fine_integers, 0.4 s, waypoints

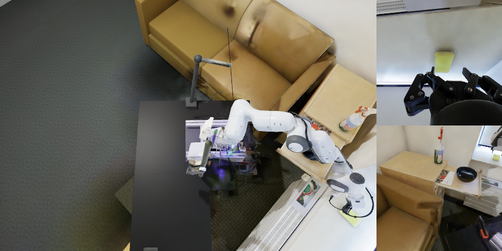R 710 -471 115, 33 -39 -86, 77 64 0, 87. Camera -291 -560 1757, 0 37 -93, 100 -1 0
70963,-47084,11487,11196,23930,-3071,8706

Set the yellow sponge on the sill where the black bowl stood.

73158,-49879,5852,11138,23792,-3100,8790
